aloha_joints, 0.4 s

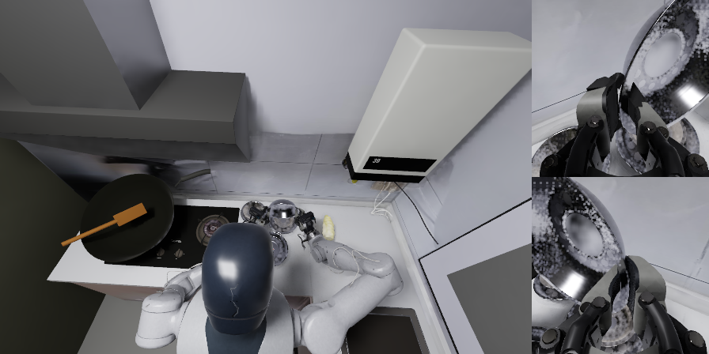R joints -152 35 114 -104 8 10 -54, 533 -226 226, 87 49 6, 49 -87 3, 4. L joints 56 -78 -37 -93 68 23 -4, 533 -69 223, 87 -49 7, -49 -87 -3, 4. Camera -49 -66 1205, 64 2 -77, 5 -100 2
[0.984, -1.356, -0.648, -1.626, 1.185, 0.397, -0.073, 0.03, -2.659, 0.604, 1.996, -1.820, 0.137, 0.180, -0.947, 0.03]

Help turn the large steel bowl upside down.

[0.985, -1.353, -0.642, -1.612, 1.195, 0.386, -0.050, 0.34, -2.686, 0.612, 2.008, -1.809, 0.130, 0.196, -0.969, 0.00]
